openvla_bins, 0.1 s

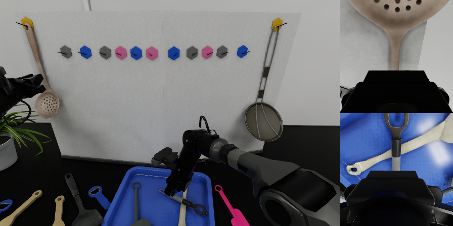R 17 255 592, -21 82 54, -54 36 -76, 39. L -474 -124 611, 11 -65 76, -99 -2 12, 26. Camera 549, 0 -90 -43

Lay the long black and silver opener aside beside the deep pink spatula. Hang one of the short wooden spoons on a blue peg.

128 128 128 128 128 128 117 128 133 124 126 126 127 82
